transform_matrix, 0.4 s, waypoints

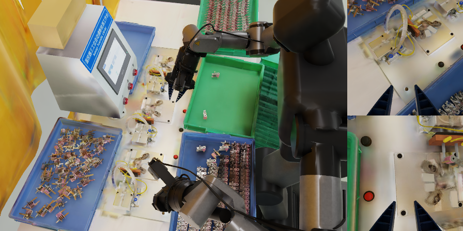R 434 -188 55, 22 37 -90, 97 -4 22, 25. L 390 290 172, 51 -35 -79, -57 -82 0, 28. Camera 271 727 1192, 11 -58 -80, -98 -18 0
right matrix: -0.043 0.975 0.219 0.434 0.930 -0.042 0.366 -0.188 0.366 0.219 -0.904 0.055; gripper: 0.025
left matrix: 0.645 -0.572 0.506 0.390 -0.449 -0.820 -0.354 0.290 0.618 0.001 -0.786 0.172; gripper: 0.028

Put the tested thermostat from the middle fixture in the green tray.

right matrix: -0.571 0.801 0.177 0.480 0.819 0.542 0.188 -0.130 0.055 0.253 -0.966 0.052; gripper: 0.024
left matrix: 0.645 -0.571 0.507 0.390 -0.449 -0.821 -0.353 0.290 0.618 0.000 -0.786 0.172; gripper: 0.029
